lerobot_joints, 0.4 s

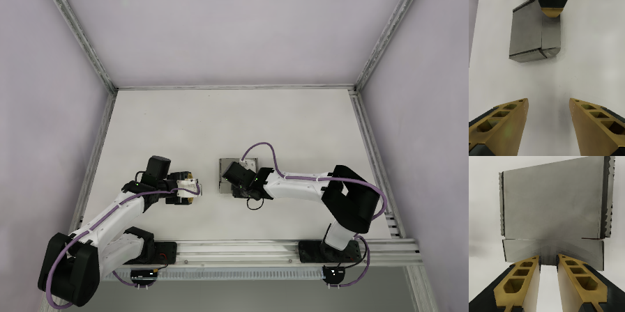R joints 59 97 55 -26 13 57, 216 -14 53, 37 19 -91, 3 -98 -20, 21. L joints -20 58 25 -23 22 69, 210 166 81, 35 -52 -78, -92 -3 -40, 58. Camera -157 11 955, 49 0 -87, -1 -100 0
{"right_j1.pos": 58.6, "right_j2.pos": 97.0, "right_j3.pos": 54.9, "right_j4.pos": -26.3, "right_j5.pos": 12.7, "right_j6.pos": 57.2, "right_grip.pos": 23, "left_j1.pos": -19.8, "left_j2.pos": 58.0, "left_j3.pos": 24.9, "left_j4.pos": -23.2, "left_j5.pos": 21.8, "left_j6.pos": 68.8, "left_grip.pos": 62}

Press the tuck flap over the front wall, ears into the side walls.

{"right_j1.pos": 58.8, "right_j2.pos": 96.7, "right_j3.pos": 53.7, "right_j4.pos": -27.6, "right_j5.pos": 13.1, "right_j6.pos": 57.2, "right_grip.pos": 21, "left_j1.pos": -19.7, "left_j2.pos": 57.9, "left_j3.pos": 25.3, "left_j4.pos": -22.6, "left_j5.pos": 24.6, "left_j6.pos": 69.8, "left_grip.pos": 64}
